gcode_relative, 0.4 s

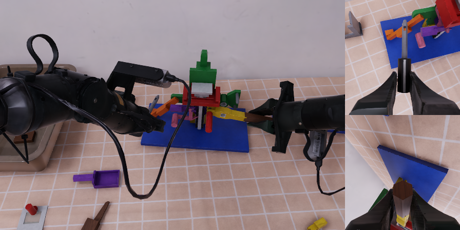R 433 -153 75, 52 57 -64, -84 20 -51, 18. L 394 92 114, 49 -25 -83, -37 -93 6, 17. Camera 14 18 543, 68 2 -73, -1 -100 -3

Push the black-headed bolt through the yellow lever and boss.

T1 G91 G1 X0.4 Y-1.5 Z-0.2 A0.2 B0.2 C-0.3 S4.0
T2 G91 G1 X-15.5 Y-35.4 Z23.8 A-2.1 B-1.0 C0.0 S2.5
